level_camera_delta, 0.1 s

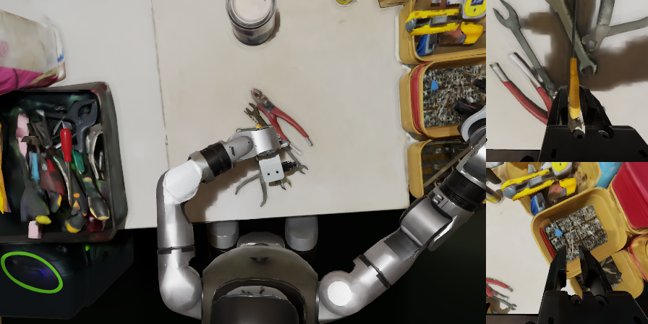R 397 701 52, 18 86 48, 94 0 -35, 17. L 3 855 -41, 2 100 -10, -96 -1 -27, 15. Camera 874, -6 99 -9, 100 6 0

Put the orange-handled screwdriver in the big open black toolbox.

R500500500500500500501 L497494500500500501485
